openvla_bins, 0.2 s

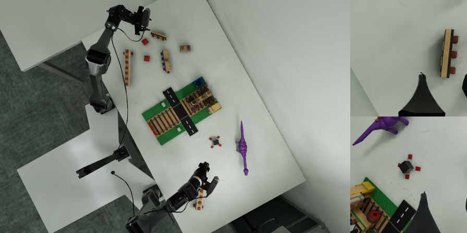R 150 263 1126, 42 -24 88, -35 85 40, 47. L -151 -516 1243, 56 -8 83, -19 96 21, 47. Camera 1331, 0 -4 -100

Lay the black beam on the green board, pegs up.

128 128 128 128 128 128 121 123 130 140 122 125 131 121
